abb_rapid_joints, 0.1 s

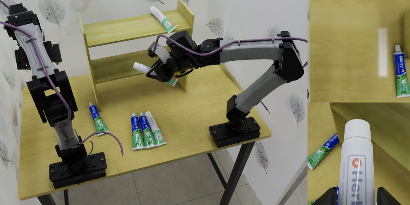R joints 62 63 51 -23 10 8, 189 -18 258, 53 63 -57, 76 -65 -1, 33. L joints 13 75 90 -80 6 10, 273 354 312, 43 -1 -90, 1 -100 2, 90. Camera -598 202 939, 67 -19 -72, -28 -96 0
T_ROB_R: MoveAbsJ [62.2,62.7,50.7,-23.2,10.5,7.6], vmax, fine, tool0;
T_ROB_R: g_MoveTo 33.4;
T_ROB_L: MoveAbsJ [12.6,75.0,90.1,-79.9,5.7,10.2], vmax, fine, tool0;
T_ROB_L: g_MoveTo 89.6;

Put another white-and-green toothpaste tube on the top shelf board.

T_ROB_R: MoveAbsJ [61.9,67.4,68.0,-35.5,7.9,5.8], vmax, fine, tool0;
T_ROB_R: g_MoveTo 0.0;
